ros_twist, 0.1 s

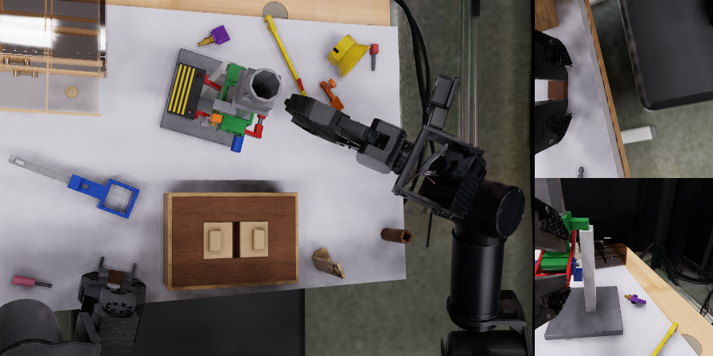R 420 -58 196, 45 76 -46, -13 -46 -88, 27. L 154 194 35, 14 -4 -99, 22 97 0, 21. Camera 292 202 876, 4 -30 -95, -1 -95 30

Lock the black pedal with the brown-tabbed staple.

right_twist: {linear: {x: 0.000, y: 0.000, z: 0.000}, angular: {x: 0.00, y: 0.00, z: 0.00}}
right_gripper: {position: 0.026}
left_twist: {linear: {x: 0.000, y: 0.000, z: 0.000}, angular: {x: 0.00, y: 0.00, z: 0.00}}
left_gripper: {position: 0.000}
